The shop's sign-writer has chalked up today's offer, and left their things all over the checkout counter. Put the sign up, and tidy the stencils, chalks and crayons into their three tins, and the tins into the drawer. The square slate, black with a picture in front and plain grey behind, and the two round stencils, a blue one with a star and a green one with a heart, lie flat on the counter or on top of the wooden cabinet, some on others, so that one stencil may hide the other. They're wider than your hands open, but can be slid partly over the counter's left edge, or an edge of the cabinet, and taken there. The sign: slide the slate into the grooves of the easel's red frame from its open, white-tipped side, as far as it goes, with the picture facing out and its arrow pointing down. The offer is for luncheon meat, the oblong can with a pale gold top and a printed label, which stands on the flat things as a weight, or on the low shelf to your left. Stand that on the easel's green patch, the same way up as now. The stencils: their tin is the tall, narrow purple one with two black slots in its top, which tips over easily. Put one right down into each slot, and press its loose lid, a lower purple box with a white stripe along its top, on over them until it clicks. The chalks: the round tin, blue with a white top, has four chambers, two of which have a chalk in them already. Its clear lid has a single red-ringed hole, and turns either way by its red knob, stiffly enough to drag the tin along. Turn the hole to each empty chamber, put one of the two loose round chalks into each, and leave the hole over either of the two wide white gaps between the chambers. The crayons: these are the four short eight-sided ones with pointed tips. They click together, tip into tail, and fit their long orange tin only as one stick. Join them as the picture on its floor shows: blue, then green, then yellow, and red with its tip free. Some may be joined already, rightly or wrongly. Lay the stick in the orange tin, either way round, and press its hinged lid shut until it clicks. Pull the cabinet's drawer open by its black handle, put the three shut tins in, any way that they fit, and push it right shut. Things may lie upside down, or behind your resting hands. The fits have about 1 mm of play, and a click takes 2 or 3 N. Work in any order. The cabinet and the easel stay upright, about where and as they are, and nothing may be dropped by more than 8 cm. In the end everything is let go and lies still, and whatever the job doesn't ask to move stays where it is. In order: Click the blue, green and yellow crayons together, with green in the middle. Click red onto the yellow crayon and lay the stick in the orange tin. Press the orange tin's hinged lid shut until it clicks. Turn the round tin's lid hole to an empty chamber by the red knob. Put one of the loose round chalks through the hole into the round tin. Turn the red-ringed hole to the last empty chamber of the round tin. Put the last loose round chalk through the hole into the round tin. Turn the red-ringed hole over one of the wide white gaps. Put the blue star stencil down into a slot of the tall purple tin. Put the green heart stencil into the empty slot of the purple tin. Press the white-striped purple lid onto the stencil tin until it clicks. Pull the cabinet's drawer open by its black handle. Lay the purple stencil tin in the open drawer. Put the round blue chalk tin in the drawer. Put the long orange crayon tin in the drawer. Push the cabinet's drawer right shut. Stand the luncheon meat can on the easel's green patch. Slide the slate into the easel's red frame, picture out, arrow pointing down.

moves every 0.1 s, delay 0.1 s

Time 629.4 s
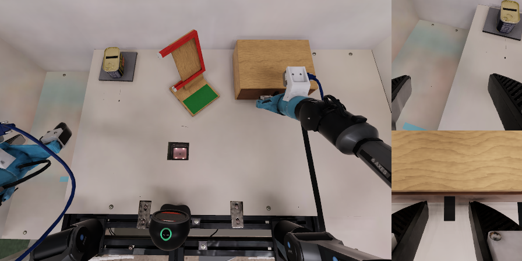C573 R564634321499582557600500502048 L403604281475565572595501532093

R500495503
R500496502
R500497502
R500497502
R500497502
R500497502
R500497502
R500497502
R500498502
R500498502
R500498502
R500498502
R500498501
R500498501
R500498501
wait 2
R500496490
R500493479
